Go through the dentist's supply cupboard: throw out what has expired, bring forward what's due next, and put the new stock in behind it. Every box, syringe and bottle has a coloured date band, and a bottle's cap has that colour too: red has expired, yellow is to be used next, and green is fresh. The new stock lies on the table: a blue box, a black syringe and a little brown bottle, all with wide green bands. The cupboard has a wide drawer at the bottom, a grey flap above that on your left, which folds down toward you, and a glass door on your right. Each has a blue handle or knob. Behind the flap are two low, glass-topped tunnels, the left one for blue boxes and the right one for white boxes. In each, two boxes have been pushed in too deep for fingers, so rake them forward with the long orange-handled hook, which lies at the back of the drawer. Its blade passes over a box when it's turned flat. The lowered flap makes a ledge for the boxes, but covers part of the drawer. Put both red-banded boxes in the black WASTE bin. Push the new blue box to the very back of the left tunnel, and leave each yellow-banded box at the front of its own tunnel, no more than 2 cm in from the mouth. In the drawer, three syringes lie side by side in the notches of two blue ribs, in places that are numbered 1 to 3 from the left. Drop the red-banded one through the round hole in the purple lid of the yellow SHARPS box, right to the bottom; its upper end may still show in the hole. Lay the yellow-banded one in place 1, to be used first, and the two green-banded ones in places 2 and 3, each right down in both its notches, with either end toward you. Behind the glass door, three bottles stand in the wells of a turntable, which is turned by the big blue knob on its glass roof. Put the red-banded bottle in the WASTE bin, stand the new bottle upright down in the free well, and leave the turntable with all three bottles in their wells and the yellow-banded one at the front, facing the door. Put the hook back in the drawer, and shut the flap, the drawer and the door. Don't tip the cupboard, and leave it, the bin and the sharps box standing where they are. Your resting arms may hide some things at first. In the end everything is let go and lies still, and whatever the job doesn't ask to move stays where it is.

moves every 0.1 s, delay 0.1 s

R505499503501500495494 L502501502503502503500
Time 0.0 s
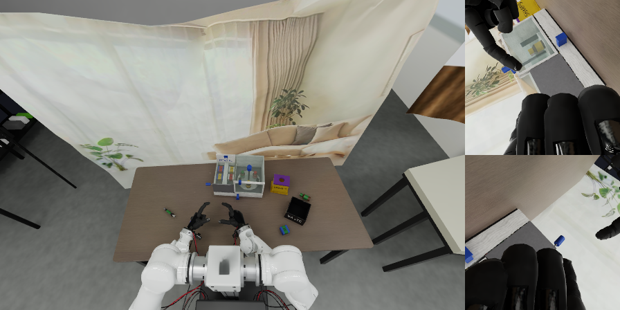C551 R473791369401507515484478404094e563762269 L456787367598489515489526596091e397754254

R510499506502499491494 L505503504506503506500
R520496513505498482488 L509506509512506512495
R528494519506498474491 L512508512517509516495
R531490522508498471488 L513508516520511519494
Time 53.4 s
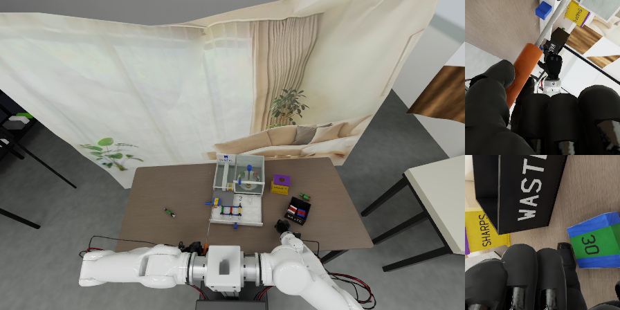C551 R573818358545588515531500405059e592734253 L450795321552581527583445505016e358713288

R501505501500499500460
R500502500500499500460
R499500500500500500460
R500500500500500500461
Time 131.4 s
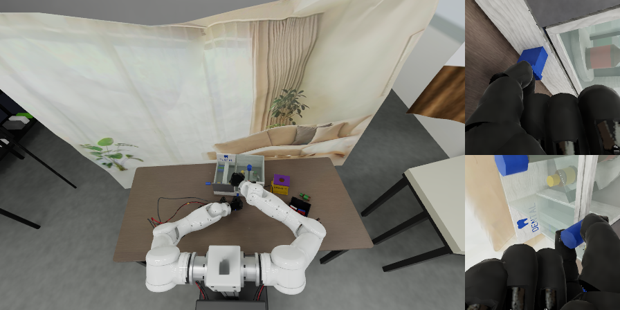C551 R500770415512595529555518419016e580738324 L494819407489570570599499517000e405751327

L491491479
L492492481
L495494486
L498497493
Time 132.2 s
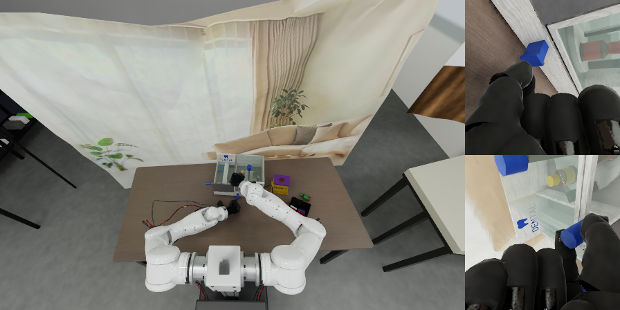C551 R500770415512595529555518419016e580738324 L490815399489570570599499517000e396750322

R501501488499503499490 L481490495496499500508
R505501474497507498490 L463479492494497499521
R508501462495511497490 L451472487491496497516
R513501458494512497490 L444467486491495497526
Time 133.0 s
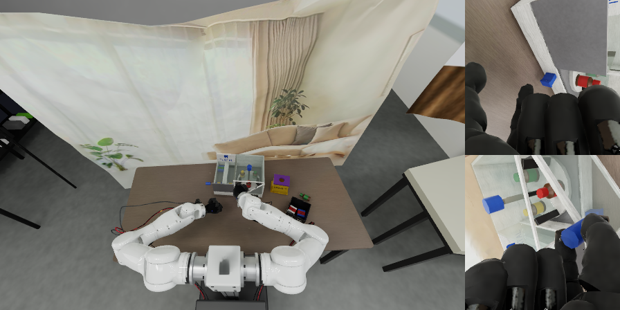C551 R507771392523597513534505406016e583742317 L455798390486585551596499527051e370731309

R536501469494514498490 L444467486491495498519
R540501474494514498490 L459476489494497498516
R542500479494513498490 L472484494497498500508
R544500484493513498490 L489492496
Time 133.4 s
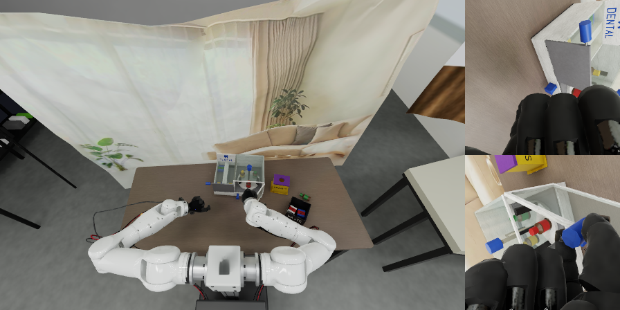C551 R520771380525597500516496401016e589740310 L435787386486590541594500533077e360716300

R546500488493513498490 L496496500
R547500494494513498490
R548500498494513498490
R538500500496511498490
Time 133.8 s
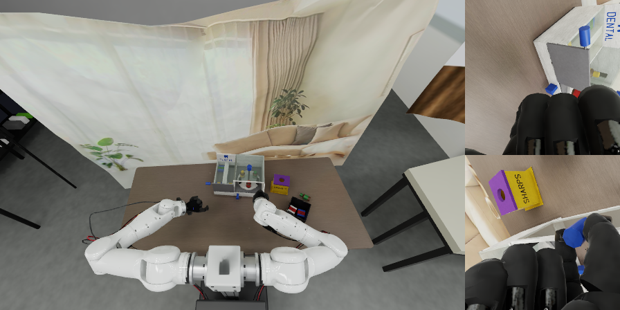C551 R536771375524596487500486401017e596734304 L433786385485591540594501533078e360714299

R528500501497508498490
R515501501498504499522
R509500501499502499521
R505500500500501499515
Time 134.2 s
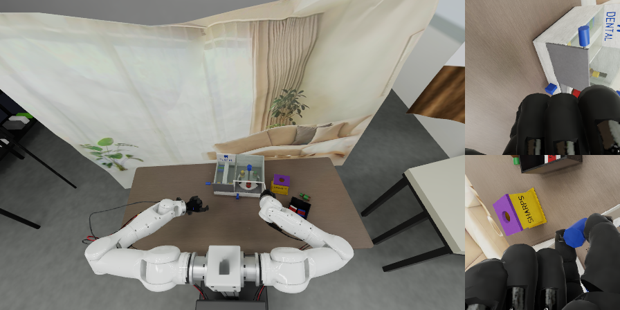C551 R544771375523595481492483402025e599731302 L434786385486591540594500533078e360714299

R505499501
R505499501
R505499501
R504499501
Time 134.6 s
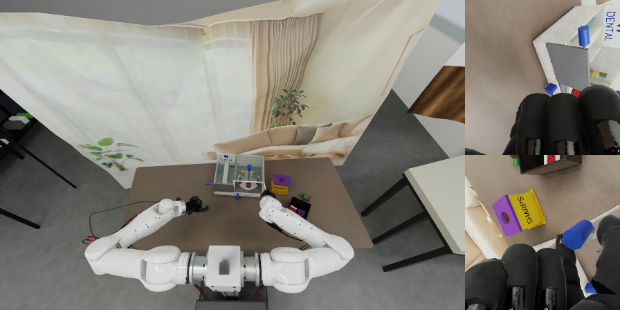C551 R544771375524595481492483402033e599730302 L434786385486591540594500533078e360714299

R503500501
hold
hold
hold
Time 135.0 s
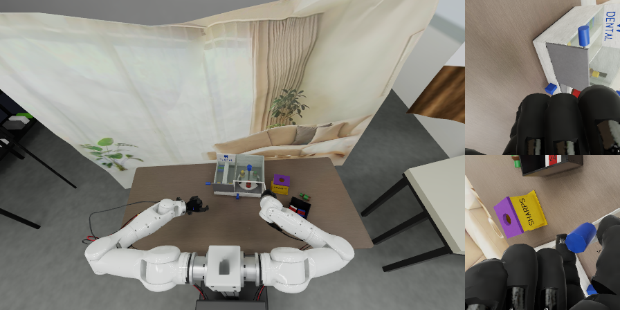C551 R545771375524595481491483402033e599730302 L434786385486591540594500533078e360714299

hold
R498494501
R496488502
R487482506504503504500
R480480509507506507500
R471488509512510512500
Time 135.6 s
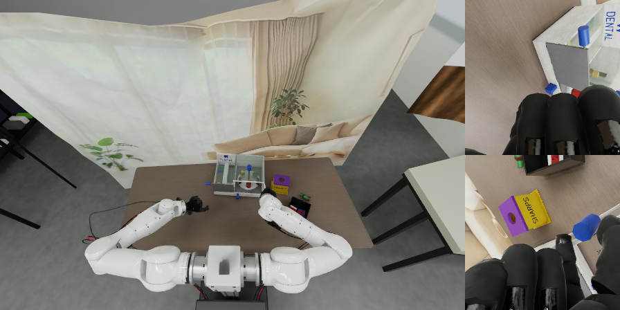C551 R543766377521596483487485402033e597732304 L434786385486591540594500533079e360714299

R465497509515514516500e486517505
R462506505515515518500e483521502
R462507505516515518500
R461509504515514519500
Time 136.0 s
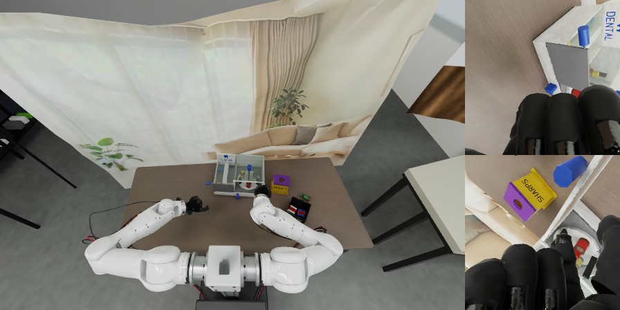C551 R531764382499600506467505406034e591739306 L434786385486591540594500533079e360714299

R461511504514515519500
R468517507514515518500
R473524509514515518500e460539471
R485534514514516518500e461537463
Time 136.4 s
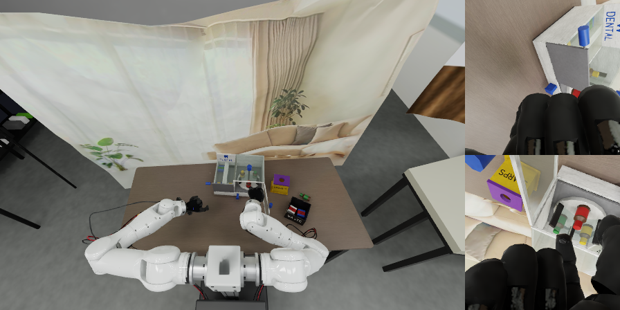C551 R519767387478592534444516419034e579752303 L434786385486591540594500533079e360714299

R491543515514517519500
R497545517514518518500
R497546516513518518500e418527441
R501548520515520520500e411517455
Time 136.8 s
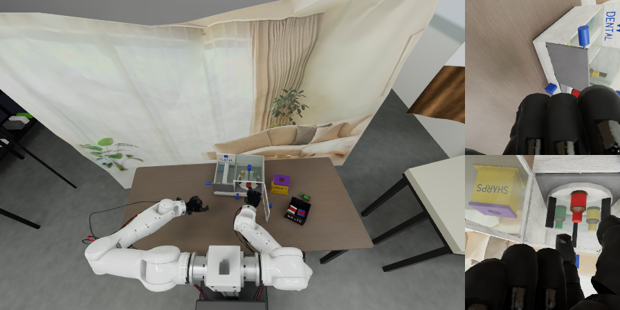C551 R515779395467574559425517437034e559764287 L434786385486591540594500533079e360714299

R502552524517522522500e401506470
R506553532518523523509e397497492
R509556539519525525509e401490517
R510549533516523522507e424488529
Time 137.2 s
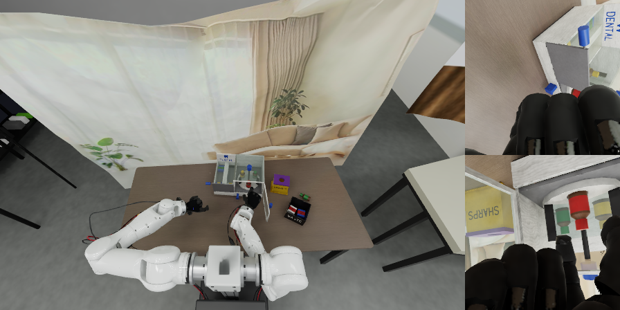C551 R515791405466554577412512453039e534768280 L434786385486591540594500533079e360714299

R507540525512519518500e448488534
R502523512505510510500e473492523
R499507505500503503500
R499499502
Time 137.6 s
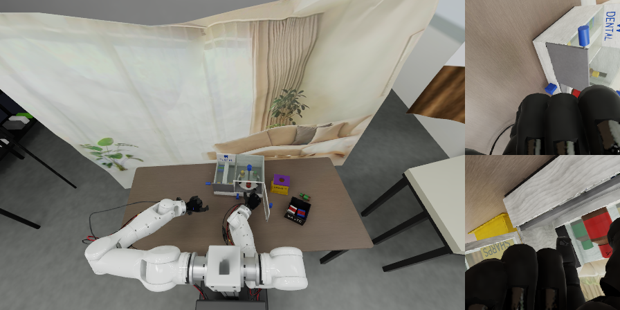C551 R518803413474538589404500472044e517765288 L434785385486591540594500533079e360714299

R498498501
R498499501
R499499501
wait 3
R499499503
R499499506
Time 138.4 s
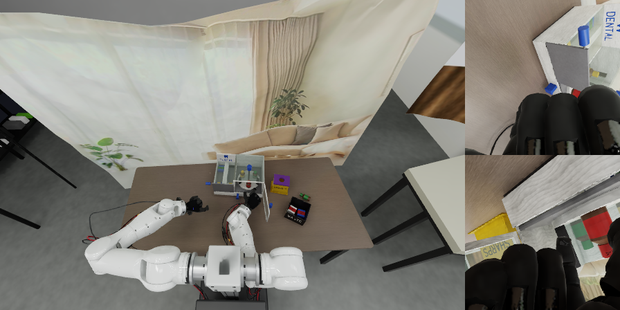C551 R518802413474538589404500472044e516764289 L434785385486591540594500533079e360714299

R498500513
R498500519
R498499523e507498525
R498498523e508497526
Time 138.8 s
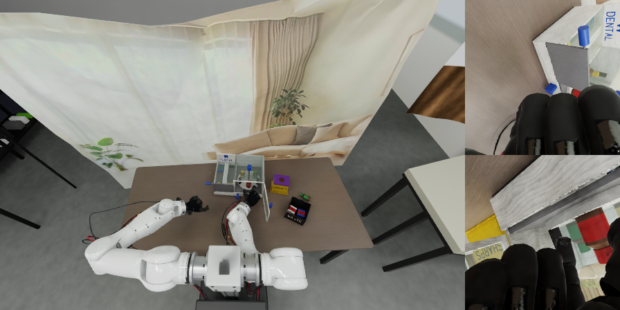C551 R517803419474537589404499473044e516763295 L434785385486591540594500533079e360714299

R498497523
R498499522
R499500516
R499499511
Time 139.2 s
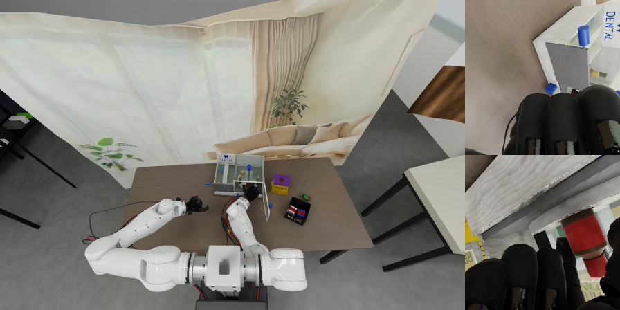C551 R517802427474537589404500472044e518762304 L434785385486591540594500533079e360714299

R500500505500499500460
R500500501500499500460e505501502
R501502499500500500473
R501502499500500499473
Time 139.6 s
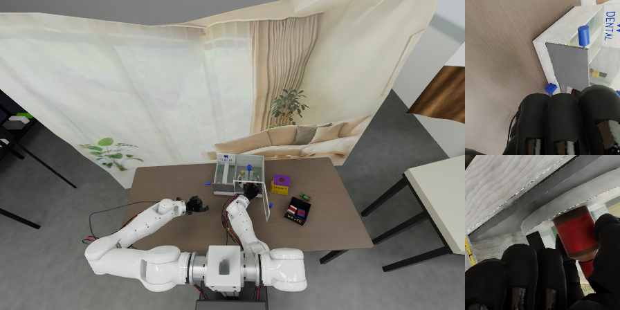C551 R516802429473537589404499472030e518761307 L434785385486591540594500533079e360714299

R501502499500500499473
R501502499
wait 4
R500498500
R500494500
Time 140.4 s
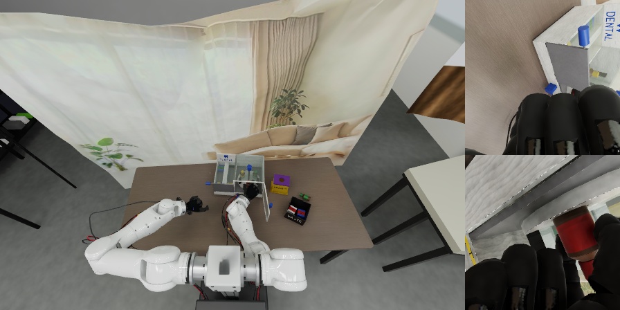C551 R516801429474537589404500472030e519761306 L434785385486591540594500533079e360714299

R501489493
R501484486
R501488471
R502494459
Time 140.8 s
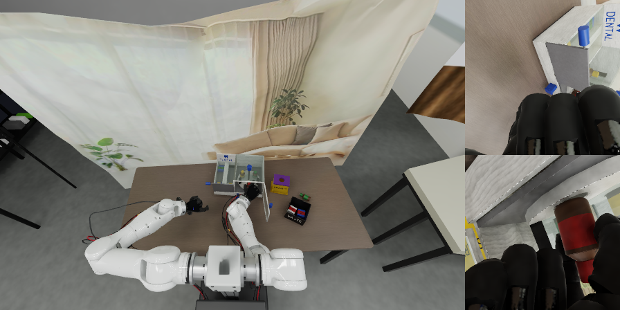C551 R517798425474537589404500472030e520763301 L434785385486591540594500533079e360714299

R501490455
R499482457
R498466466497497497490
R498456473492494495490
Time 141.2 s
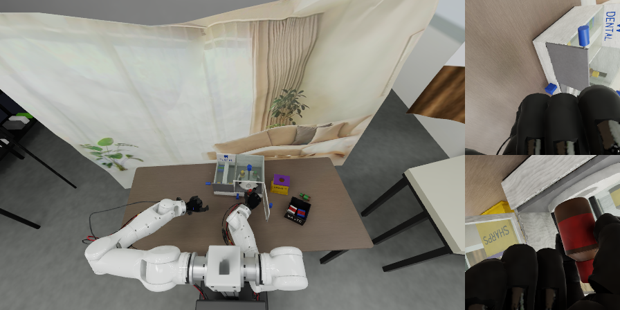C551 R517794408474540588404500471030e523766285 L434785385486591540594500533079e360714299

R500447484487489490490
R503450489482486487490
R508451490476485483490
R512443489472483480490e507501518
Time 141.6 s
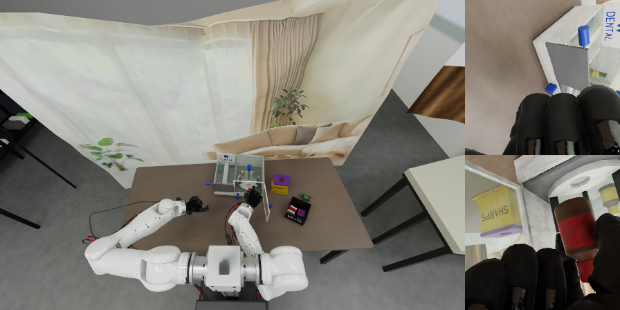C551 R516782403468557576409504458030e532768280 L434785385486591540594500533079e360714299

R519438487468481477490
R530438483465483474490e499498542
R555448485464484472490e508496550
R572458489467486473490e516493554
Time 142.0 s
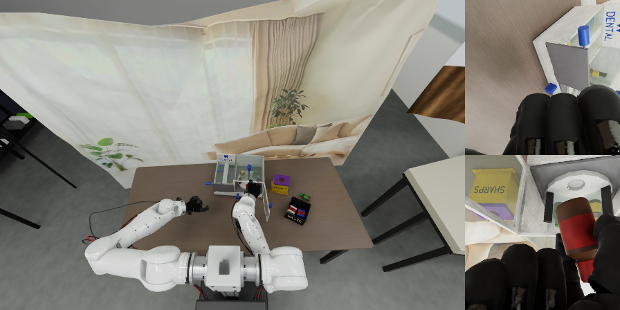C551 R516769401466583544424504435030e537768288 L434785385486591540594500533079e360714299

R584469497472487475490e526490551
R581479505478487480490
R575491506482489484490
R572499503482489486490
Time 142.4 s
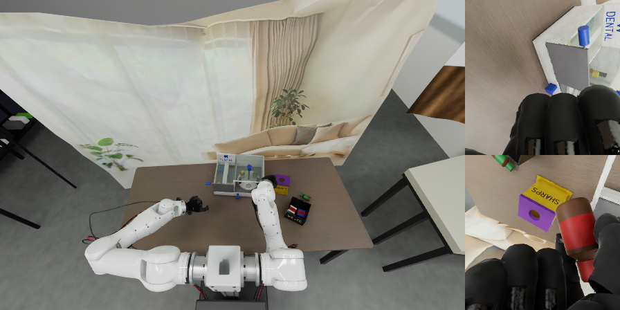C551 R545762398490600500441495419030e546764304 L434785385486591540594500533079e360714299

R566512495487493490490
R562521489493497493490e526500482
R557532482495497496490e525503469
R556534479495498497490
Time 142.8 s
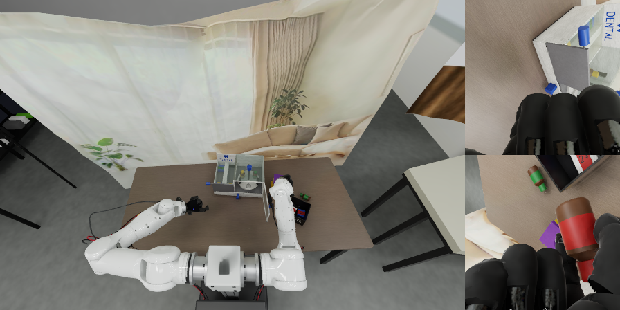C551 R570768395503599483449487415030e558762304 L434785385486591540594500533079e360714299

R558535477495499496490
R558536478495498496490
R547541481496498497490
R536544485497499498490
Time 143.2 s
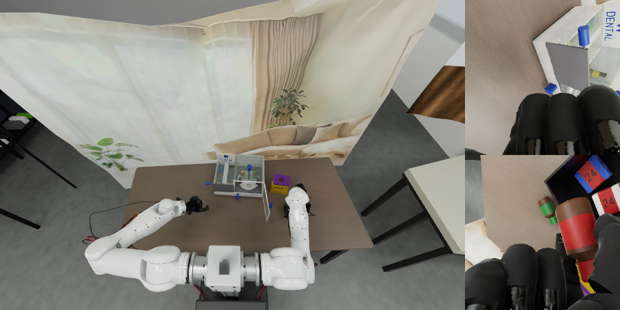C551 R591783388508597478452484414030e568762291 L434785385486591540594500533079e360714299

R518538490
R508528495
R500513500e504498497
R499503500e504498499
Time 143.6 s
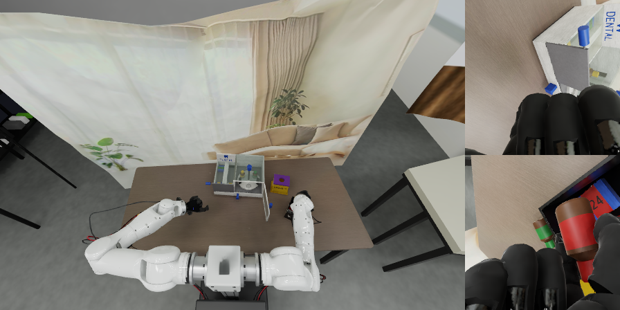C551 R598796384509596475452483414030e571761284 L434785385486591540594500533079e360714299

R499498501
R499498501
R499498502
R499498502
R499498501
R499498501
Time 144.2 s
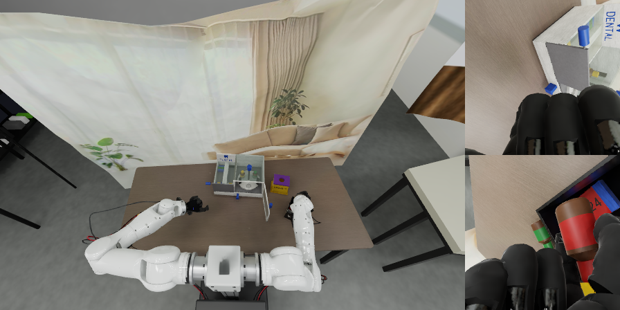C551 R598797384509596475452483414030e571760284 L434785385486591540594500533079e360714299

hold
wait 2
R500503500498499496490
R500505501495499492490
R499514501494498490490
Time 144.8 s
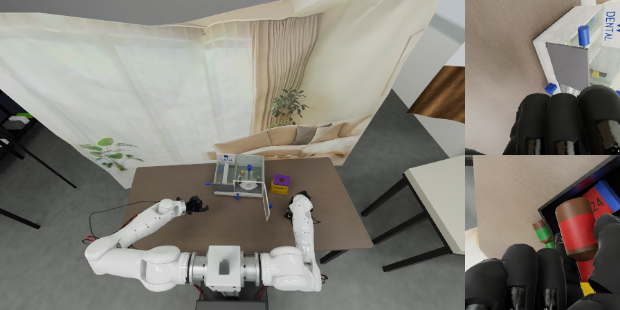C551 R598797384513596474452483414030e571760284 L434785385486591540594500533079e360714299

R500520502494497489490
R499529500496498493490
R499531500
R499525498
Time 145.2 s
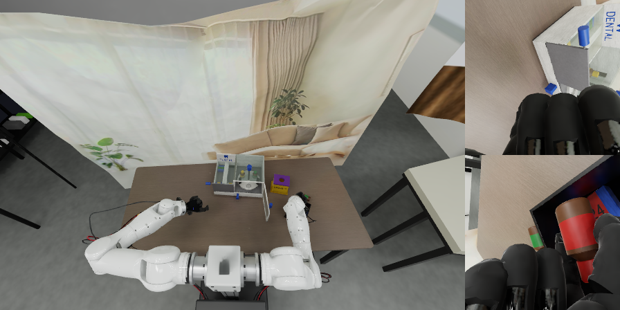C551 R598805385525592469452484414030e572760286 L434785385486591540594500533079e360714299

R499518497
R499509499499500501519
R500504499499500500519
R499501499499500500517
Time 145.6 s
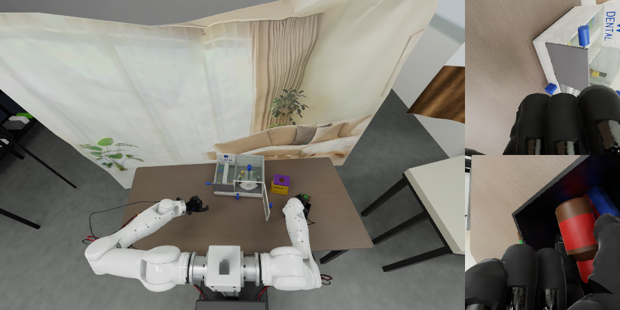C551 R599811385525591468452483414036e571760286 L434785385486591540594500533079e360714299

hold
hold
hold
hold
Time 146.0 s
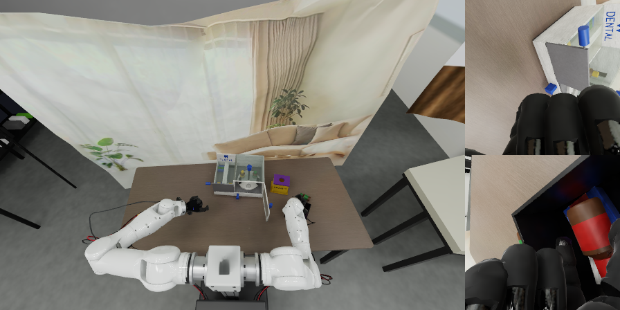C551 R598811384525591468452483414044e571760286 L434785385486591540594500533079e360714299

hold
hold
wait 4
R500492500
R500484500
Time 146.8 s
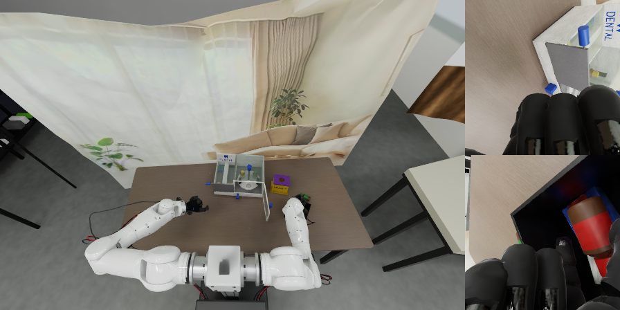C551 R598811384525591467452482414044e571760286 L434785385486591540594500533079e360714299

R502468504
R504458506502500499500
R512460525505502498500
R519470540507503497500
